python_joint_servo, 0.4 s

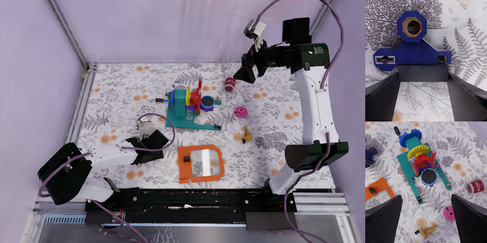R joints 4 95 121 -72 -45 -35, 359 -165 387, 44 75 -49, 87 -50 1, 69. L joints -53 78 31 -26 -29 -53, 204 176 21, 57 11 -82, 18 -98 -1, 62. Camera -194 15 965, 51 2 -86, 1 -100 -1
right.servo_j([0.076, 1.663, 2.109, -1.256, -0.790, -0.611])
right.gripper.move(0.069)
left.servo_j([-0.917, 1.356, 0.546, -0.460, -0.503, -0.922])
left.gripper.move(0.062)

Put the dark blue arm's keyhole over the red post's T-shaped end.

right.gripper.move(0.070)
left.servo_j([-0.923, 1.318, 0.585, -0.537, -0.516, -0.924])
left.gripper.move(0.021)
